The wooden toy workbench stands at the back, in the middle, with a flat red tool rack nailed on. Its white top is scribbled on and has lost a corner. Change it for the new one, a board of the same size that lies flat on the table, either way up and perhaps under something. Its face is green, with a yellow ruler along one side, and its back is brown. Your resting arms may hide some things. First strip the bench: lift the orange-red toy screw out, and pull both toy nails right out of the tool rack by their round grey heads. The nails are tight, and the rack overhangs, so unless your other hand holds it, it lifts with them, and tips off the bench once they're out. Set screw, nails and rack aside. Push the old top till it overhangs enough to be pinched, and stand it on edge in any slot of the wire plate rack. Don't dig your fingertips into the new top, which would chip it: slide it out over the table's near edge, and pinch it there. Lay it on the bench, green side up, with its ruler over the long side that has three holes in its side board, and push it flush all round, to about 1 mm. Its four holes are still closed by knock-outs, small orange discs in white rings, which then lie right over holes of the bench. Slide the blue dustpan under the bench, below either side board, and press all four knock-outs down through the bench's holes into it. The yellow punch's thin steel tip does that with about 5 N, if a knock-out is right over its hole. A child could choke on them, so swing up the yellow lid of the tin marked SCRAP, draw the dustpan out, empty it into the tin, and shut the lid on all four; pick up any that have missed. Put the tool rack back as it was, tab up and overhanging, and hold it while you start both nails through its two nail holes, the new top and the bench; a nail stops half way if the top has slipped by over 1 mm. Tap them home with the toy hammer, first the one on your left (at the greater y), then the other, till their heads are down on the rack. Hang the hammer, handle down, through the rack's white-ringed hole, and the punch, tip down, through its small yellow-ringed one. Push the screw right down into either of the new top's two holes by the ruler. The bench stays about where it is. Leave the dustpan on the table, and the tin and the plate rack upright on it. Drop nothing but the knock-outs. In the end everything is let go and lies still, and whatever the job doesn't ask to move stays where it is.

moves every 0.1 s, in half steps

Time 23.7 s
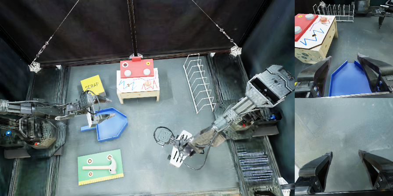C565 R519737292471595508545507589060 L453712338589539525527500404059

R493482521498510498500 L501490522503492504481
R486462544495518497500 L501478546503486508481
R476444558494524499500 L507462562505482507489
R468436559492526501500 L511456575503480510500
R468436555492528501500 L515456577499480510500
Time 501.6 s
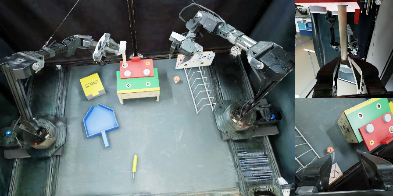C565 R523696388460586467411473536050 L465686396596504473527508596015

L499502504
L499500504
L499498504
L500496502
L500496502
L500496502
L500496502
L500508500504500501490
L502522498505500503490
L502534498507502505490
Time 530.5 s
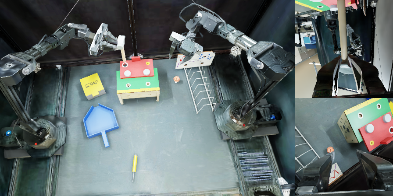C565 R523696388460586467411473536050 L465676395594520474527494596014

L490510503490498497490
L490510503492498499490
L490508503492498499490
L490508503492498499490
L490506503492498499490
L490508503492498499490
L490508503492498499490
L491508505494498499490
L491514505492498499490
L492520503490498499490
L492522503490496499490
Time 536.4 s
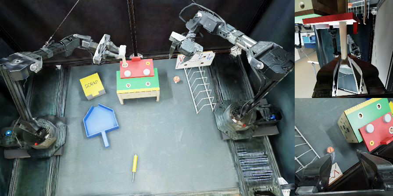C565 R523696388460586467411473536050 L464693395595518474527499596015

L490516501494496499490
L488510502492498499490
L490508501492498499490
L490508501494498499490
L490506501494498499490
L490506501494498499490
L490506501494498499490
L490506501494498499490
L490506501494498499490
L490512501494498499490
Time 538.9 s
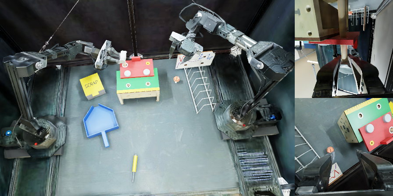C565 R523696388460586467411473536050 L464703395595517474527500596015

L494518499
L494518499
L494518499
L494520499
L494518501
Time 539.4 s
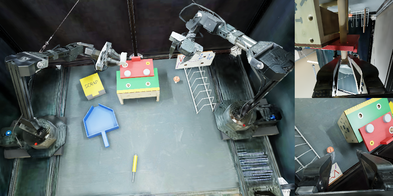C565 R523696388460586467411473536050 L464706395595517474527500596015

L494518499
L494518499
L494516499
L494514499
L494508499
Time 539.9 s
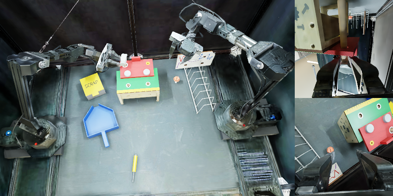C565 R523696388460586467411473536050 L464708395595517474527500596015

L494506499
L494504499
L494504499
L494504499
L494504501
L494502501
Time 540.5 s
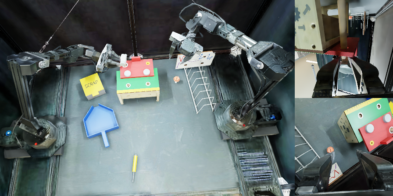C565 R523696388460586467411473536050 L463708395595517474526501597015

L496504499
L496502501
L496502501500500500514
L496504501500500500512
L496502501500500500509
hold
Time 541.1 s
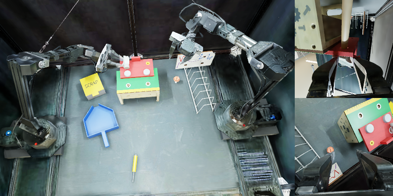C565 R523696388460586467411473536050 L463709395595517475526501597025

hold
hold
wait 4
L492500501
L482502505
L477502507
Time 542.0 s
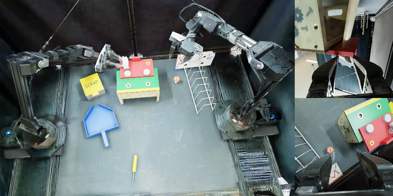C565 R523696388460586467411473536050 L461709396595516474526502597025

L475502508
L475500506
L475498506
L475496506
L473492510
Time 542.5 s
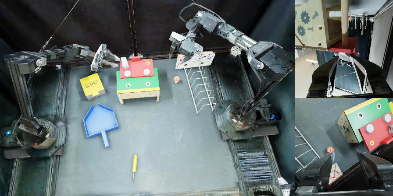C565 R523696388460586467411473536050 L457709397595516474526502597025

L477490507
L482488503
L486486500
L486482502
L484480504
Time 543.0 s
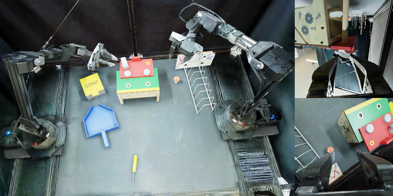C565 R523696388460586467411473536050 L452709398595516474526503597025

L484480504
L490482501
L496482503
L498486500
L500486498
L500486500
L500486500
L500486500
L500486498
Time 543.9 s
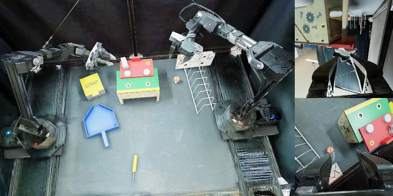C565 R523696388460586467411473536050 L451709398595516474526502597025

L500486498
L500488500
L500490500
L500492500
L500492500
R488502473498498498495 L497482494508502503520
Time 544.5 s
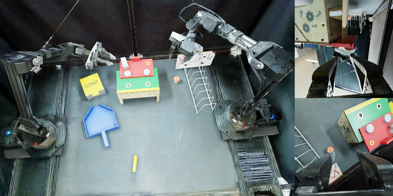C565 R523696388460586467411473537049 L451708398595517474526502597029

R476504445493494497495 L494474489517506506520
R467506422491490495500 L492466485523508509510
R472502433492492497500 L494472489521506507500
R474506435493494497500 L496474488521506505500
R472512431493494497500 L496472484523508507500
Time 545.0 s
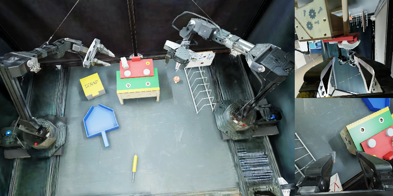C565 R517698375464585461409477534046 L449703396593525472531490595044

R466516420491492495500 L495470482525508508500
R474512435493494497500 L496476486519506505500
R477516437493494497500 L500478484519508505500
R474518433493494497500 L501480480523510507500
R469520422492494497500 L503476477525510508500
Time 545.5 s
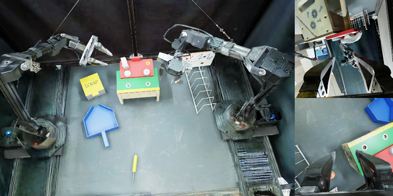C565 R512700363468584456407481531046 L447699394590532472535479591044

R475516437493494497500 L506480483521508505500
R477520437493494495500 L509486480521508505500
R474526433493496495500 L511488478523510507500
R469530422491494495500 L512488474525510508500
R477524439493494495500 L511488478519508505500
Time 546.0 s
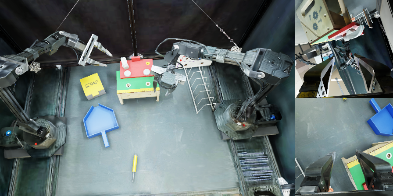C565 R505704348472582451405484527046 L448696390587542473542467584044

R479524438493494495500 L513490480521508505500
R474528433493496495500 L511492478523510507500
R471532421491494495500 L513490476525510508500
R479526436493496495500 L511492480519508505500
R479526438493496495500 L511492480519510505500
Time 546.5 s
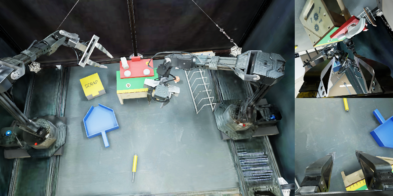C565 R499709335475581447404487524046 L449694386583549475548458577044

R474528435493496495500 L513494478523510507500
R471530423493494495500 L515490476527510508500
R475520439493494497500 L513492480521508507500
R473518439493494497500 L512494482521510505500
R467520436493496497500 L512494482523510507500
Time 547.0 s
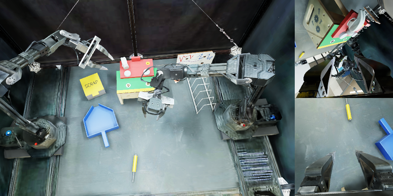C565 R494715322481579442403492522046 L450693383579557478554450567044

R463522425494494499500 L513492478525510508500
R471514438496494499500 L513492480521508505500
R471516441494496499500 L512492482521508505500
R467520438494496499500 L510492482523510507500
R463524426494494499500 L511492480525510508500
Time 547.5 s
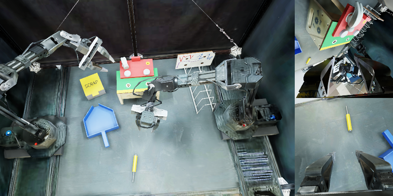C565 R488721309485577438402495518046 L451692379575564483561443556044

R471516439494494499500 L512494482521510505500
R473516439494494499500 L512494484521508505500
R469520436494496499500 L512492482523510507500
R465522428492494499500 L512492482525510506500
R473516439494494499500 L512494482521508505500
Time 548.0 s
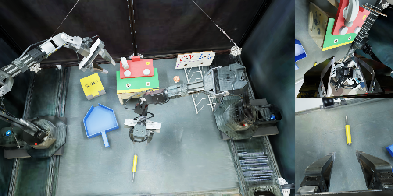C565 R482727296489574434401498514046 L452690375571569489566439544044

R476514447494496499500 L509498491513506504500
R478514457494496499500 L506500497508504501500
R480512458494496499500 L506498501
R484508462 L506498499
R487504467496496501500 L506498499
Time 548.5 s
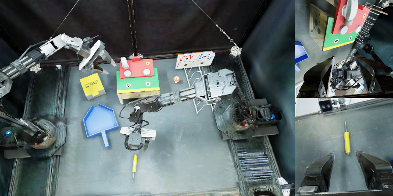C565 R479731288492572431401501512046 L453690374570570490568438541044

R488502473 L506498499
R489500477 L506498499
R489498479 L506498501
R491496479498498502500 L506498499
R491496479496498501500 L504498499
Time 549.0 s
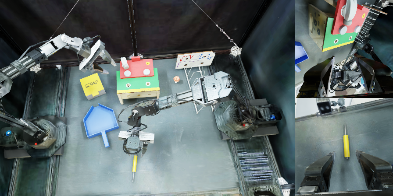C565 R477733285494572430401501511046 L453690374570570490567438540044

R491496479 L504498501
R494496485
R494490487
R496490488
R497490490
R497490490
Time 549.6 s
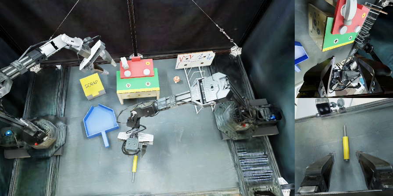C565 R477734284494571430401502511046 L453690374570570490568438540044

R497490490
R495488491
R497490490
R497490490
R497490490
R497490490
R497490490
R497490490
R499492492
R499494496
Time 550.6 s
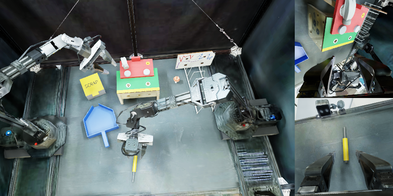C565 R476733283494571430401502510046 L453690374571570490568437539044

R500496498
R500496500
R500496500
R500496500
R500496500
R500496500
R500496500
R500496500
R498494500
R498496500
R499514492500498502500
R498530484
R499540480
R500544484
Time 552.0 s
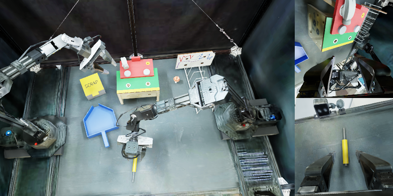C565 R476737281493571429400501510046 L453690374571570490568437539044

R500538488
R499534494
R499528494500496500500
R501522494
R499520496
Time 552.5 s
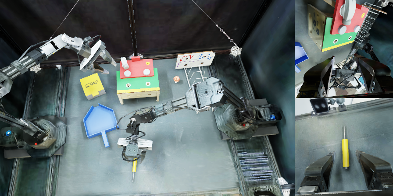C565 R475742279494571429400501509046 L453690374571570490568437539044

R502520498
R502522498
R500522498
R502518498
R502512498
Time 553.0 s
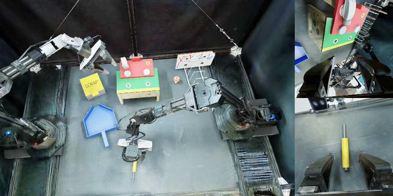C565 R475744279494570429400501509046 L453690374571570490568437539044

R502510498
R502508500
R502510500
R502506500
R502506500
R500504500
R500504500
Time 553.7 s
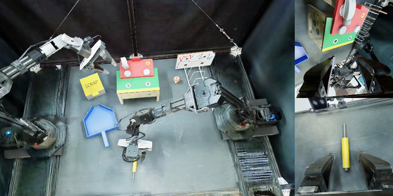C565 R475745279495570429400501509046 L453690374571570490568437539044

hold
hold
hold
R502508500500500500460
R500510500500500500460
R500508500500500500469
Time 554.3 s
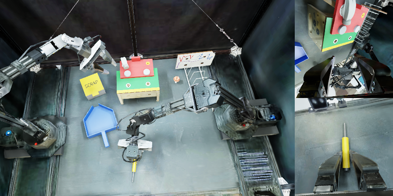C565 R475746279495570429400501508015 L453690374571570490568437539044

R502504500500500498486
R502504500500500498486
R502506500502500500486
R502504502
R502506500
R502506500
R502504500
R502504500
R502504500
R502506500
R504506499
R502504500
R504506499
R502504500
R504506499
R502504500
R504506499
R504506499
R504482499
R502460502
R504440512512496502490
R501426520521492507490
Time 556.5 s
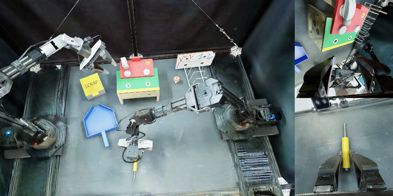C565 R477742280497574433400502507015 L453690374571570490568437539044

R500412544530488514490
R503406566537486515490
R503402592539486517490
R505404608541488516490
R507408620538490515490
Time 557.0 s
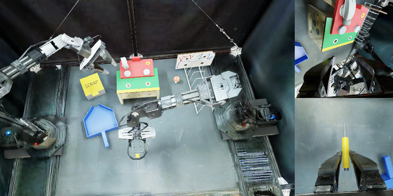C565 R480726295498590456401493492015 L453690374571570490568437539044

R506410628538492515490
R505422617532494512490
R504434600526496510490
R507440588524494511490
R503454564516496510490
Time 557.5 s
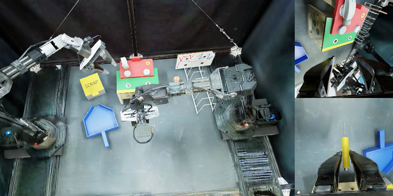C565 R482714315494597475402490484015 L453690374571570490568437539044

R503454564515498508490
R504454572519496507490
R506446584522496509490
R503458566516498510490
R504456568516498510490
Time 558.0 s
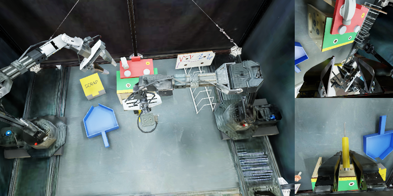C565 R483707328491599487403489478015 L453690374571570490568437539044

R507456574519496507490
R508452586522496509490
R506460568515498508490
R506460568515498508490
R509458576519496507490
